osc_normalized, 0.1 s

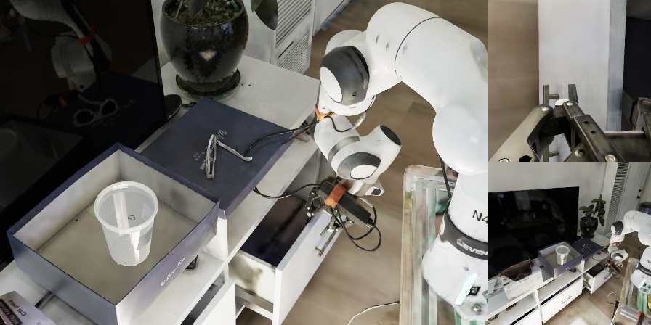R 268 -404 256, 44 16 -88, 88 -28 39, 45. Camera 218 695 1490, 16 -72 -68, -98 -22 0

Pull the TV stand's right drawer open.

[-0.060, -0.011, 0.003, 0.028, 0.047, 0.001, -0.04]
